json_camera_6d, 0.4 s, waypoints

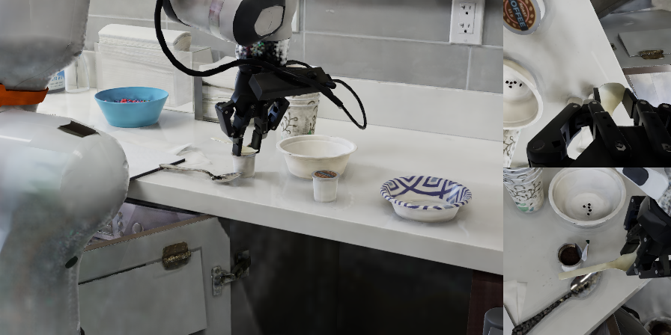R -9 -36 1386, -14 85 51, -85 16 -50, 35. Camera 491, 0 -95 -31
{"arm": {"position": [-0.009, -0.036, 1.386], "rotation": [0.505, 0.504, -0.701, -0.852, 0.159, -0.499], "gripper": 0.035}}

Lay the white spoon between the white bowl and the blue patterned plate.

{"arm": {"position": [0.147, -0.065, 1.391], "rotation": [0.331, 0.531, -0.780, -0.939, 0.107, -0.326], "gripper": 0.000}}
